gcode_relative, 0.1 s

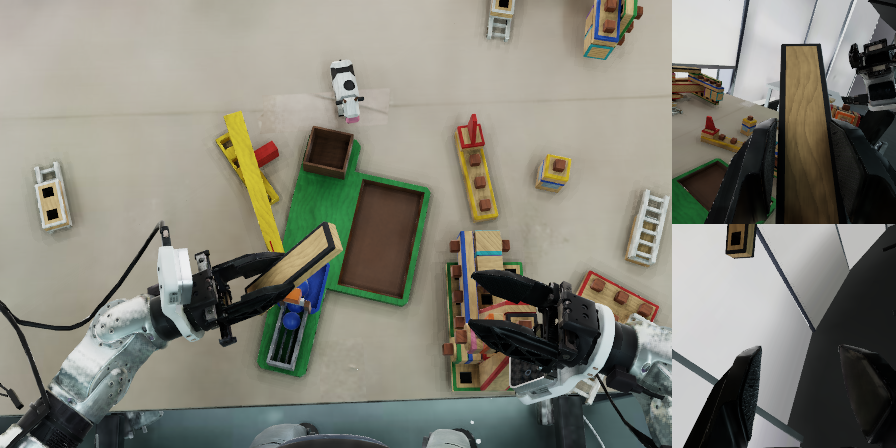R 206 -125 304, 32 93 18, -85 20 49, 50. L 254 58 216, 29 -93 22, -93 -23 28, 31. Camera 78 5 928, 31 -1 -95, -2 -100 0

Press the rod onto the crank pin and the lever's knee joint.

T1 G91 G1 X0.6 Y7.0 Z3.7 A-1.4 B-2.0 C0.8 S51.4
T2 G91 G1 X-6.2 Y-5.4 Z5.3 A-1.4 B-0.8 C-2.0 S0.0
